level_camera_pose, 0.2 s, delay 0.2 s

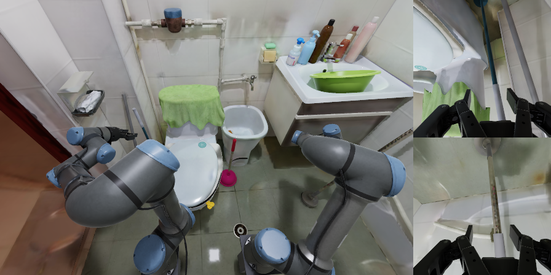R 834 898 578, 57 80 -21, 22 10 97, 63. L -428 715 673, 32 67 67, -90 0 43, 62. Camera 1369, 0 74 67, 100 0 0
R708724395557580479522510597063 L393679418532567567410500543062

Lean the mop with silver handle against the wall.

R702718394557580479522510597063 L393679418533567567410500543063
